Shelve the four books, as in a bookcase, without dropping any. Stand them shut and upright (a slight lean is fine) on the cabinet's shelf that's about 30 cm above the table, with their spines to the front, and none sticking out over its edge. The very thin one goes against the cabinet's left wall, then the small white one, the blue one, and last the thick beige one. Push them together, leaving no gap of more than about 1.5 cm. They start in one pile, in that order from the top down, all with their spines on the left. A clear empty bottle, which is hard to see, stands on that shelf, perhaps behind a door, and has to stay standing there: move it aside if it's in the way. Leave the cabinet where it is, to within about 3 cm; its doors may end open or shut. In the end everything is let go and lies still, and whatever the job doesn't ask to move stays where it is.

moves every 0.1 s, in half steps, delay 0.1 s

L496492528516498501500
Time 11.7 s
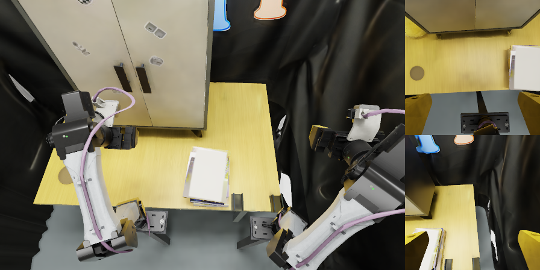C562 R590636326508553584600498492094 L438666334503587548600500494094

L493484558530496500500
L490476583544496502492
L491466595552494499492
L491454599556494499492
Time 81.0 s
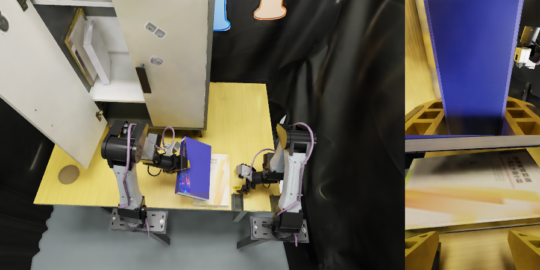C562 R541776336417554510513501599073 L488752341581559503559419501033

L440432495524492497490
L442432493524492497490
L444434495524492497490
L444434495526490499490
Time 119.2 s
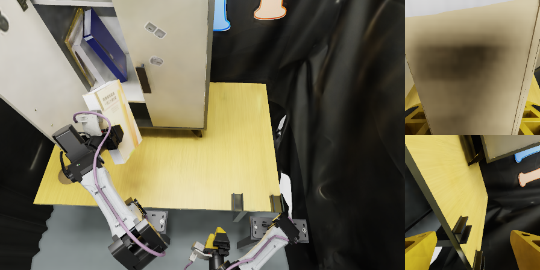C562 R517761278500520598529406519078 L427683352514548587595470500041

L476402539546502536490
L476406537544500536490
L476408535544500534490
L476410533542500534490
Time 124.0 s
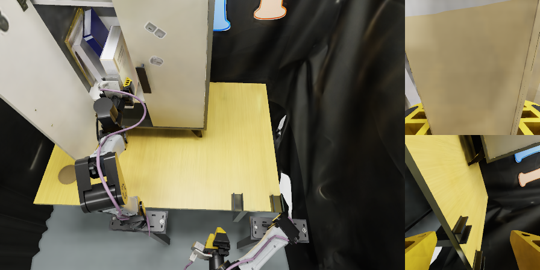C562 R517761278500520598529406519078 L429675400502493600600498498041

L469424548536482506490
L467430560534482506490
L457440560532480506490
L449446553528480504490
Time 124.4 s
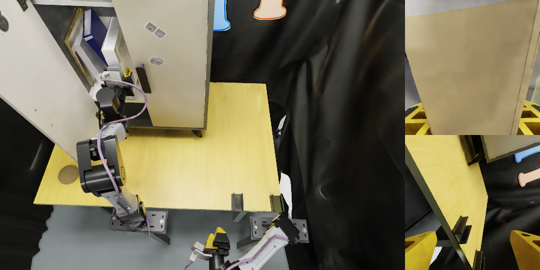C562 R517761278500520598529406519078 L428674411501490600600499499041

L428442534528476506490
L411436515528474506490
L396430500528470506490
L382430496529466508490
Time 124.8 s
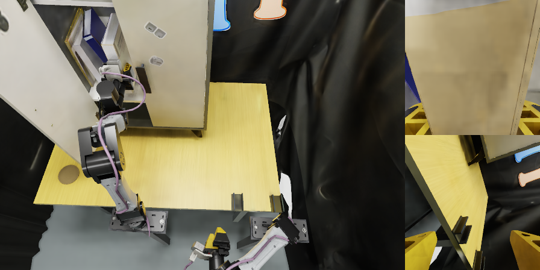C562 R517761278500520598529406519078 L425677419501491600600498498041

L366434495529460510490
L357440494527458511490
L357446490525456513490
L361452488523456515490
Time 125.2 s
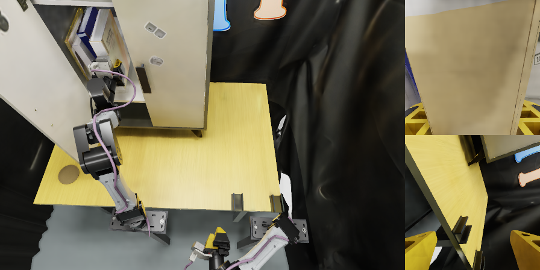C562 R517761278500520598529406519078 L416675422499488599600496500041

L365454485521454515490
L363456481521452515490
L377458477519452515490
L386460474519454517490
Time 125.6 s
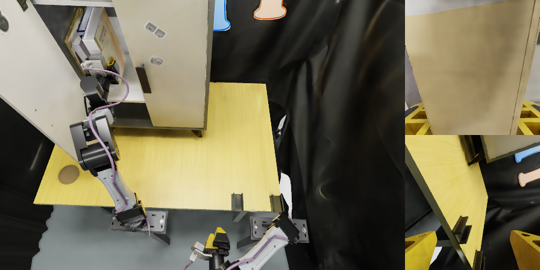C562 R517761278500520598529406519078 L411675424500486599600495499041

L403472475515460515490
L415484481511468515490
L427496482507472514490
L435506484505476512490
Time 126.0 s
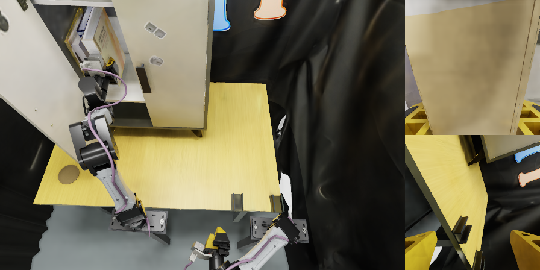C562 R517761278500520598529406519078 L410675424503486599600495497041

L439512485501478512490
L439512485503476510490
L441514487500476508490
L443514487500476508490
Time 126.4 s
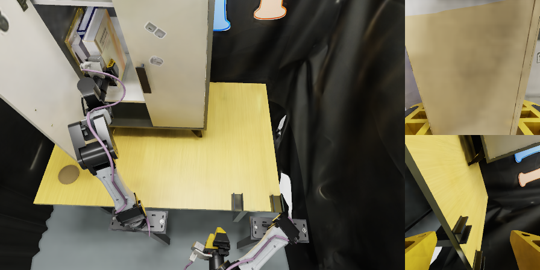C562 R517761278500520598529406519078 L411677424506487599600497493041

L445516487500476506490
L447520487498476506490
L449522487498476506490
L449524487496476504490
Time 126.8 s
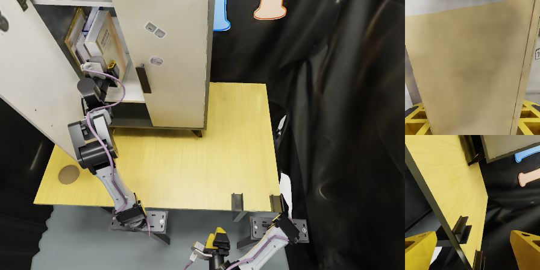C562 R517761278500520598529406519078 L411678424508488599600498491041

L449524487498476502490
L447522487498476502490
L447520487498474502490
L447518487498474500490
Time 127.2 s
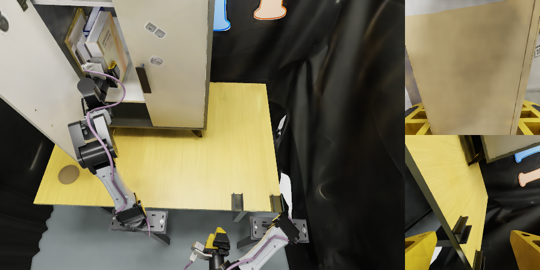C562 R517761278500520598529406519078 L411679424509489599600499490041

L447516487500474500490
L447516487500474500490
L447514487500474500490
L449508489500476502490
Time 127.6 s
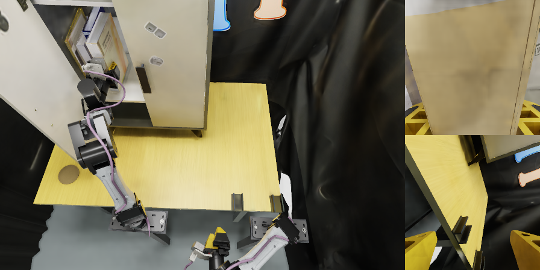C562 R517761278500520598529406519078 L411681424509490599600499491041

L456498492502476502490
L462494494504478502490
L462494494504478502490
L462494494504480502490
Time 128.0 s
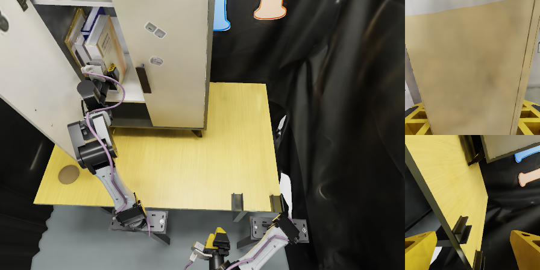C562 R517761278500520598529406519078 L410682423508491599600498492041

L464494494504480502490
L464494496502480502490
L464494496502480502490
L466496496502482502490
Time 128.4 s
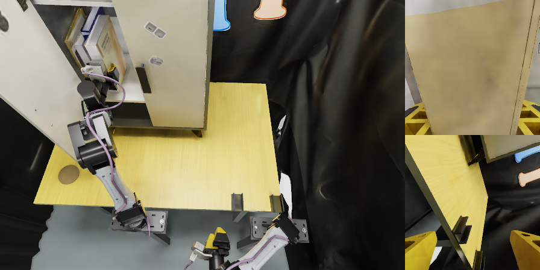C562 R517761278500520598529406519078 L410682423507490599600498493041

L466496496502482502490
L466496496502482502490
L466494496502482502490
L466494496502482502490
L468494496502482502490
L466496496502482502490
L468496496502482502490
L466496496502482502490
L468496498502482502490
L468496498502484502490
L468494498502484502490
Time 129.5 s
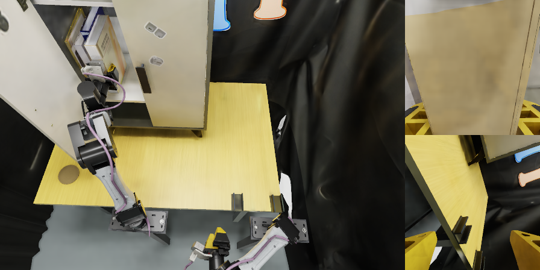C562 R517761278500520598529406519078 L410682423506490599600499493041

L468496498502484502490
L468494498502484502490
L482476493506482504490
L493456490512480505490
L505440486516480505490
L519422483520482507490
L521414483520484507490
L523404483522486507490
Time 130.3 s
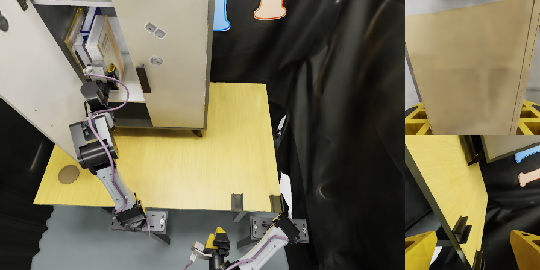C562 R517761278500520598529406519078 L410682422499489599600500501041

L499404486522486507490
L477404487522486507490
L445406489522484507490
L417406492524480507490
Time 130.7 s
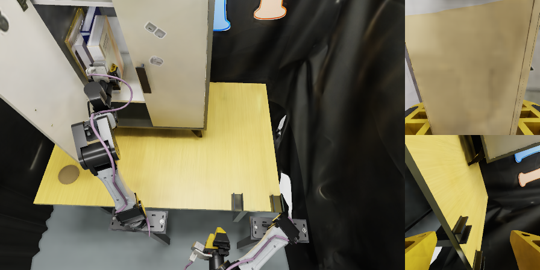C562 R517761278500520598529406519078 L410682422495490599600500505041

L424406494524482507490
L410406495527478509490
L392406498527472509490
L400410497529472508490
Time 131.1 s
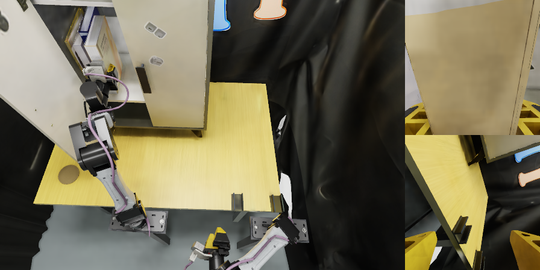C562 R517761278500520598529406519078 L408682422498491600600500502041

L406412497528472506490
L420422494524474507490
L432430496522478505490
L444444497518482503490
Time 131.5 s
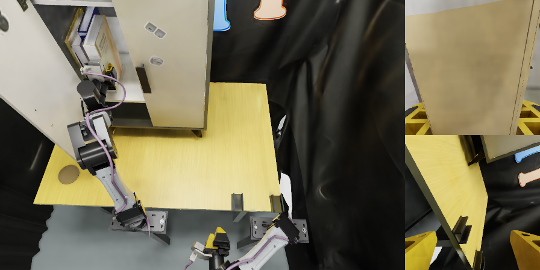C562 R517761278500520598529406519078 L407682423501491600600500499041

L452454497514486503490
L460462498512490501490
L464468498512490501490
L468474498510492499490
L472478500508492500490
L476482499508494500490
L478488499506494500490
L482492499506496498490
L486496501504496498490
L486498501
L484496501
L484496499
L484496499
L484496501
L484498501
L486498501
L486496501
L486496499
L486496499
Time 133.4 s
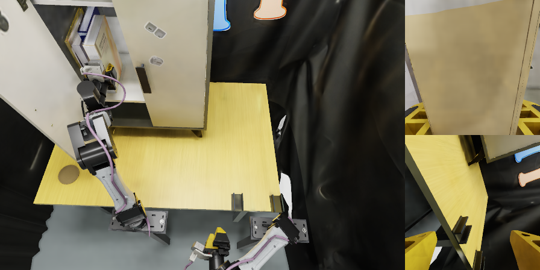C562 R517761278500520598529406519078 L407682423501491600600500499041

L486496501
L486496501
L486496501
L486496499
L492498498502498500490
L500500498500500500490
L500500500500500500519
L500500500500500500519
L500500500500500500517
L518528507488508493500
L521538509483510487500
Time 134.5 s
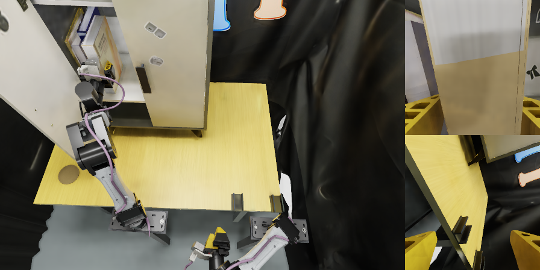C562 R517761278500520598529406519078 L404677421497483598600506504059

L521540509483510487500
L534538504483510489513
L548534497485508489513
L561534479485514491518
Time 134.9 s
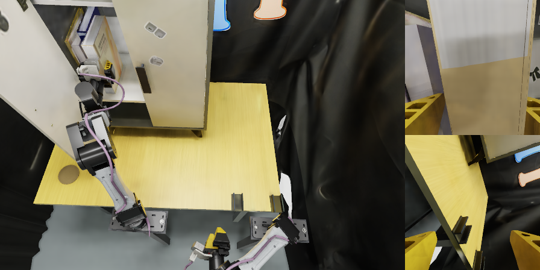C562 R517761278500520598529406519078 L403675421494481598600505507068

L576548468481522491512
L573572450475522489510
L563590438469520488500
L559604437463520486500
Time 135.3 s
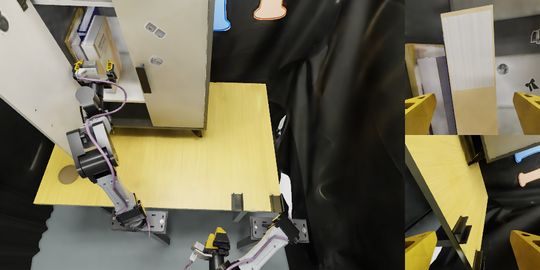C562 R517761278500520598529406519078 L405668412491474596599506511085

L561596439463524488500
L565588440463526488500
L569584442465530488500
L570588462465532486500
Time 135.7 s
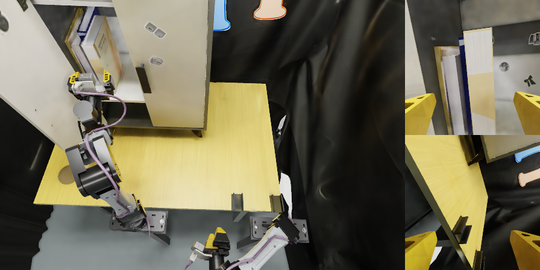C562 R517761278500520598529406519078 L405666397486473595599506516086

L569596474461534486494
L569606484459536484494
L567610486457536484500
L568612492457536482500
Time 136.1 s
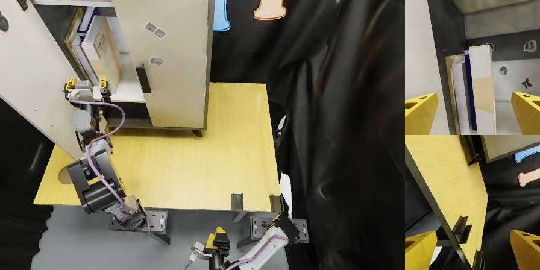C562 R517761278500520598529406519078 L406662388486471594598507517080

L566614500457534480500
L564618506455534480500
L561620509455534480500
L559620509455534480500
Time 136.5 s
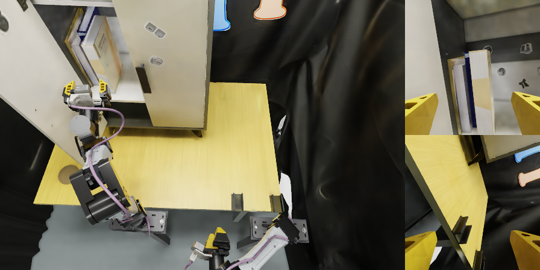C562 R517761278500520598529406519078 L407661383486470594598508517080

L559620511457534480500
L561620511457534480500
L561620517457534480500
L559618521457534480500
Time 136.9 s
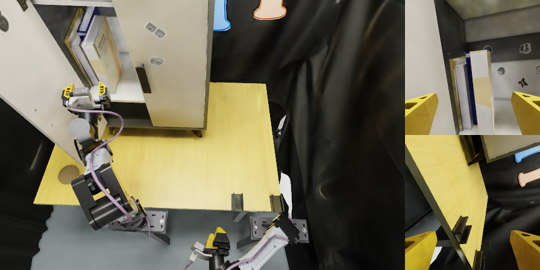C562 R517761278500520598529406519078 L407661381486470594598508517080

L557618525457534480500
L556620527457534480500
L556620527457534480500
L556620527457534480500
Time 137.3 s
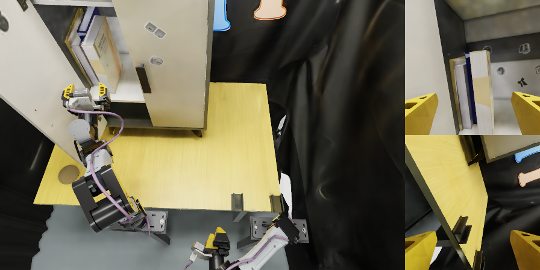C562 R517761278500520598529406519078 L408661380487471595598508516080

L551612525459532480500
L543592524465526484500
L533570518473522487500
L521552511479514491500
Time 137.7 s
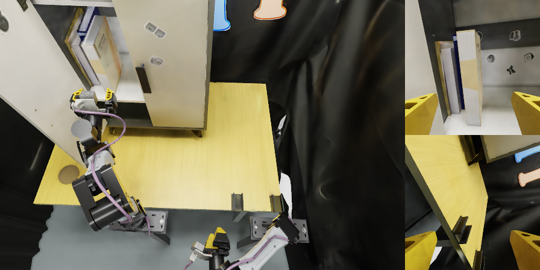C562 R517761278500520598529406519078 L412670382494482598600504507080

L510534505486510493500
L506520504492504496500
L502510502
hold
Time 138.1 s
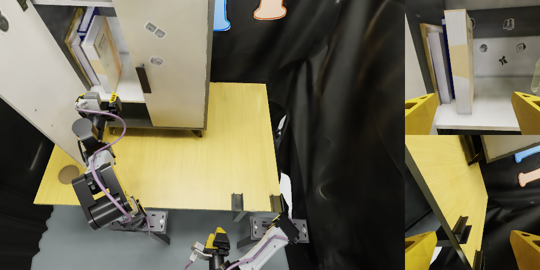C562 R517761278500520598529406519078 L414675383499489599600501502080

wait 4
L498496500
L498496500
L498496500
L500496500
L500494498
L500494498
L500494498
L498494498
L498496498
hold
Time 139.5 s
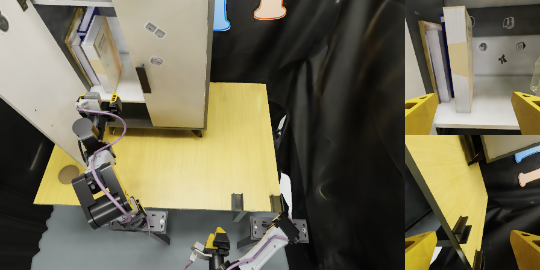C562 R517761278500520598529406519078 L414676383499489599600501501080

hold
hold
hold
hold
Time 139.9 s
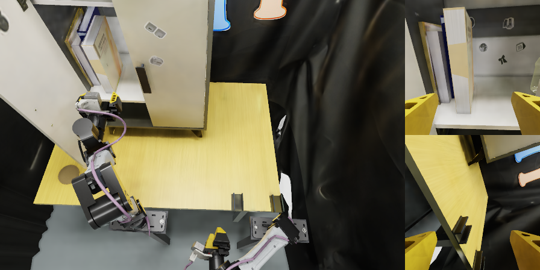C562 R517761278500520598529406519078 L414676383499489599600501501080

hold
hold
